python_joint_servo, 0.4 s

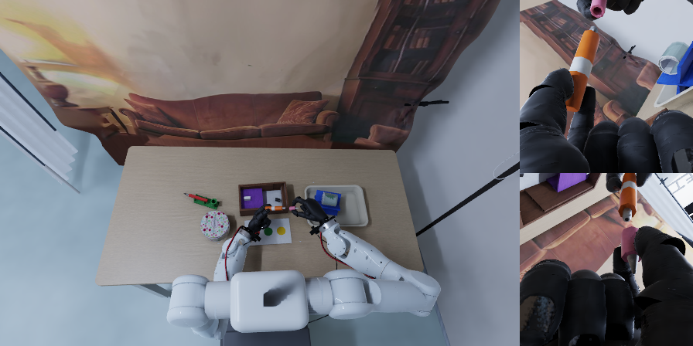R joints -94 -18 51 -118 2 -11 -32, 387 -133 240, 10 100 -2, -100 10 2, 16, tips 12 -135 186, 8 -161 188, -5 -135 119, 4 -134 105, 26 -135 103. L joints 101 -93 -77 -84 -29 0 -27, 416 -37 183, 38 -41 83, 68 -48 -55, 16, tips 21 138 189, 21 165 184, -2 143 106, 14 142 90, 39 133 86. Camera -103 27 1410, 50 -2 -87, -4 -100 0
right.servo_j([-1.639, -0.314, 0.896, -2.056, 0.034, -0.186, -0.557])
right.gripper.move(0.016)
right.move_thumb(0.012, -0.135, 0.186)
right.move_index(0.008, -0.161, 0.188)
right.move_middle(-0.005, -0.135, 0.119)
right.move_ring(0.004, -0.134, 0.105)
right.move_little(0.026, -0.135, 0.103)
left.servo_j([1.755, -1.630, -1.346, -1.461, -0.506, -0.007, -0.469])
left.gripper.move(0.016)
left.move_thumb(0.021, 0.138, 0.189)
left.move_index(0.021, 0.165, 0.184)
left.move_middle(-0.002, 0.143, 0.106)
left.move_ring(0.014, 0.142, 0.090)
left.move_little(0.039, 0.133, 0.086)

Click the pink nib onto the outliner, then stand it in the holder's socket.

right.servo_j([-1.666, -0.344, 0.928, -2.045, 0.020, -0.192, -0.540])
right.gripper.move(0.000)
right.move_middle(-0.006, -0.136, 0.119)
left.servo_j([1.766, -1.645, -1.339, -1.458, -0.510, -0.014, -0.470])
left.gripper.move(0.000)
left.move_index(0.021, 0.166, 0.184)
